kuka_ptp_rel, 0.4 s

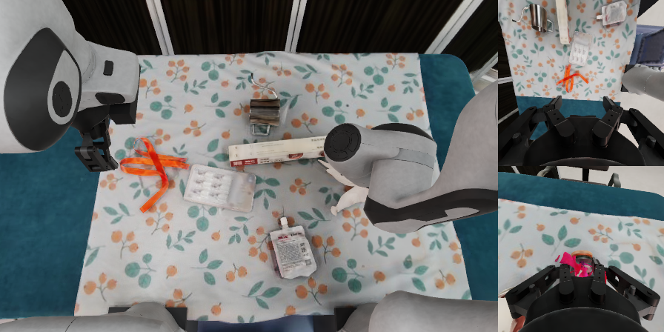R joints -25 10 27 -157 -77 141 110, 348 -304 28, 7 -54 -84, -99 -15 2, 40. L joints 1 -41 1 -154 0 112 44, 325 260 304, -2 0 -100, -100 -4 2, 85. Camera 73 40 827, 37 -1 -93, 0 -100 2

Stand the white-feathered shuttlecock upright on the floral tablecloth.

R: PTP_REL {A1 2.23, A2 -12.83, A3 -0.93, A4 -4.52, A5 37.63, A6 10.73, A7 -34.05}
R: GRIP(0.0)
